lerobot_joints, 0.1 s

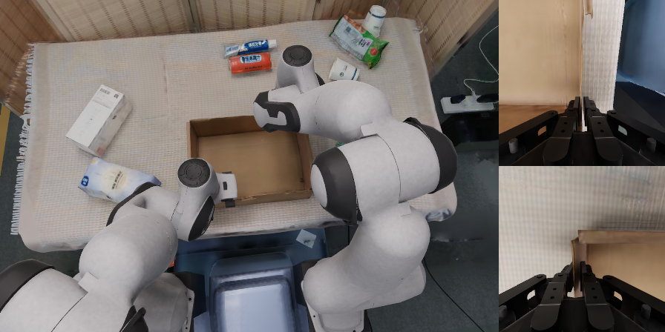R joints 5 16 3 -133 -2 148 53, 516 -166 82, 0 0 -100, -100 -5 0, 7. L joints -16 -16 -21 -174 -14 158 19, 252 93 82, 1 1 -100, -100 -3 -1, 5. Camera 9 -17 1184, 30 -2 -95, -9 -100 -1
{"right_j1.pos": 5.5, "right_j2.pos": 15.7, "right_j3.pos": 3.4, "right_j4.pos": -133.0, "right_j5.pos": -2.3, "right_j6.pos": 148.4, "right_j7.pos": 53.3, "right_grip.pos": 8, "left_j1.pos": -16.1, "left_j2.pos": -16.4, "left_j3.pos": -21.4, "left_j4.pos": -174.3, "left_j5.pos": -13.8, "left_j6.pos": 158.1, "left_j7.pos": 19.4, "left_grip.pos": 6}

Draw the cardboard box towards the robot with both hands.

{"right_j1.pos": 5.3, "right_j2.pos": 15.0, "right_j3.pos": 3.4, "right_j4.pos": -133.9, "right_j5.pos": -1.5, "right_j6.pos": 148.6, "right_j7.pos": 53.5, "right_grip.pos": 0, "left_j1.pos": -17.3, "left_j2.pos": -17.0, "left_j3.pos": -20.2, "left_j4.pos": -174.9, "left_j5.pos": -15.4, "left_j6.pos": 158.2, "left_j7.pos": 21.2, "left_grip.pos": 1}
